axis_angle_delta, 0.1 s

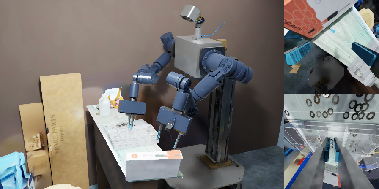R 468 75 60, 23 35 -91, -97 6 -22, 9. L 390 426 132, 30 -1 -95, 62 -75 20, 92. Camera 952 1616 860, -32 -88 -34, -94 34 0

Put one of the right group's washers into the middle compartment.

right position: 0.3 0.5 -1.2; rotation: -0.64 0.52 -0.57 0.4; gripper: 0.6
left position: -0.1 -0.2 -0.1; rotation: -0.78 0.27 -0.56 0.1
